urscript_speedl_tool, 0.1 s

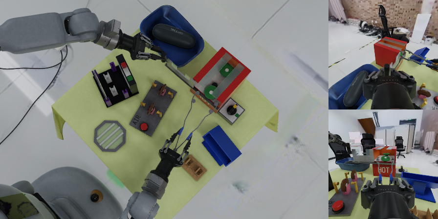R 74 1361 216, 50 24 83, 86 2 -52, 44. L -2 1267 474, 84 53 -12, -14 0 -99, 19. Camera 1448, 0 98 22, 100 0 0

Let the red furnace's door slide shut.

speedl(in_tool([-0.003, -0.005, 0.066, 0.00, 0.00, 0.00]), a=5) # right
rq_move(152) # right
speedl(in_tool([0.000, 0.000, 0.000, 0.00, 0.00, 0.00]), a=5) # left
rq_move(223) # left
